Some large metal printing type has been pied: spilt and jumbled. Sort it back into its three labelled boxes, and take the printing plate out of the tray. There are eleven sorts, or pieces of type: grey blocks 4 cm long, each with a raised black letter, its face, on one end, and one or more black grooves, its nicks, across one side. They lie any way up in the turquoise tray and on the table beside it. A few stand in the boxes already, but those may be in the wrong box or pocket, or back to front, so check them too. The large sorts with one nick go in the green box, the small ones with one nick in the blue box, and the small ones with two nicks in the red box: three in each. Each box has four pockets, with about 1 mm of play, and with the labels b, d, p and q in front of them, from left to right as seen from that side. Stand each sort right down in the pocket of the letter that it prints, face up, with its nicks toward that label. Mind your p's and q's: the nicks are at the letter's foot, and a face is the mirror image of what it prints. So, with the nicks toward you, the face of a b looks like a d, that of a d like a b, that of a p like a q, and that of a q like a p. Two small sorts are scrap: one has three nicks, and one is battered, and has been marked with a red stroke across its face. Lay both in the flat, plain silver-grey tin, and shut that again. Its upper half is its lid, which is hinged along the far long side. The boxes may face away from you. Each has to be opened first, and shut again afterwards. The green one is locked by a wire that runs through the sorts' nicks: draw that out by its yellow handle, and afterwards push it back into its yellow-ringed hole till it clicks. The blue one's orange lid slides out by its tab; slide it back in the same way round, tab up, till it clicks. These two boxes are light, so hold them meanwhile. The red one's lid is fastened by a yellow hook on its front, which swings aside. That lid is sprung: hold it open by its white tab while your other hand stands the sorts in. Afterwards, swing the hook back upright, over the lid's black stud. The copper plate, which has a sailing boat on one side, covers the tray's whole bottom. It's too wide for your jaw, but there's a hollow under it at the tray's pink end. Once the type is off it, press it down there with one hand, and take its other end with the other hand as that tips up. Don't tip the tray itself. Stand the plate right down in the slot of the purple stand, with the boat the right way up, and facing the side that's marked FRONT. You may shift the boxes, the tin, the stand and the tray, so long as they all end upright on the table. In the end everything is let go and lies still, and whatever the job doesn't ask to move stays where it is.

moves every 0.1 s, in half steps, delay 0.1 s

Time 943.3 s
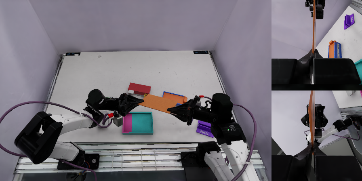C555 R528651331413525543500587450003 L504658344599492487501586450003

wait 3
L500496498
L500496498
L500496498
L500496498
L500496498
hold
L500496498
L500496498
L500496498
hold
hold
L500496498
R500500498500498500540
R500502498500498500540
R500502498500498500536
R500502500498500500505
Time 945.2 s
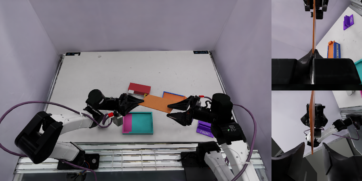C555 R528651331413525542501587451041 L504658343599491487501585448003

hold
hold
hold
hold
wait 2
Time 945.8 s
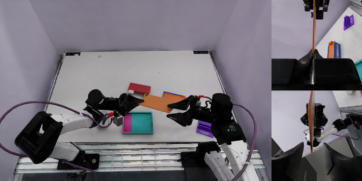C555 R528651330413525542501587451044 L504658343599491487501585448003

R499504496498498500500
R498506492496496501500
R504504487496494501500
R509504484496494501500
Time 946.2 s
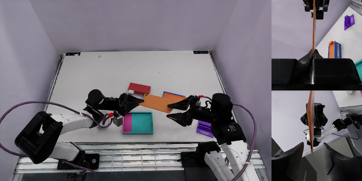C555 R528651330412525541501587451044 L504658343599491487501586449003

R515504483496496499500
R519502484
R520494480
R520488478504496499500
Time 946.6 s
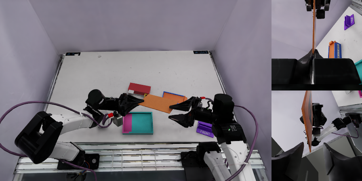C555 R531652329413526541501586449044 L504658343599491486501586449003

R515496464504490499500
R509504451502484498500
R518492468496492501500 L500502500498502500498
R531472492491504504500 L500504498496502503498
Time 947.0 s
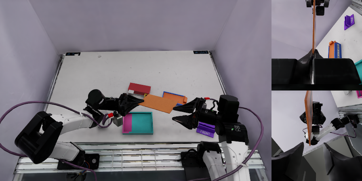C555 R534652327413526542502587451044 L504658343599491486501586449003

R529428502499514504500 L500508510489498504498
R516396497509514502500 L500512522479492506498
R498360480524510497500 L543526514462496516498
R492338481527512495500 L584542504445502523498
